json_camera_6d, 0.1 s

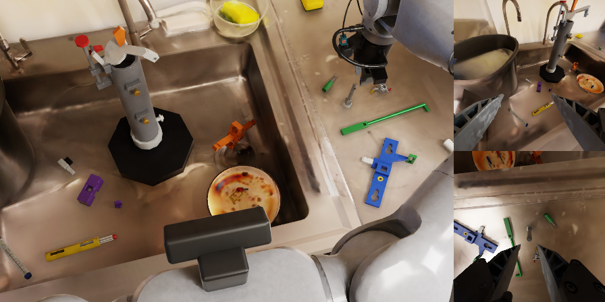R 289 -159 1026, 1 44 90, -16 -89 43, 29. L -451 140 802, 11 -43 89, 99 12 -7, 83. Camera 1115, 0 -44 -90
{"right": {"position": [0.289, -0.159, 1.026], "rotation": [-0.988, 0.142, -0.063, -0.155, -0.888, 0.434], "gripper": 0.029}, "left": {"position": [-0.451, 0.140, 0.802], "rotation": [0.080, -0.892, -0.444, 0.990, 0.122, -0.068], "gripper": 0.083}}

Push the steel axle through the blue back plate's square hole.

{"right": {"position": [0.287, -0.159, 1.025], "rotation": [-0.989, 0.135, -0.060, -0.148, -0.889, 0.434], "gripper": 0.028}, "left": {"position": [-0.451, 0.140, 0.802], "rotation": [0.080, -0.892, -0.444, 0.990, 0.122, -0.068], "gripper": 0.083}}
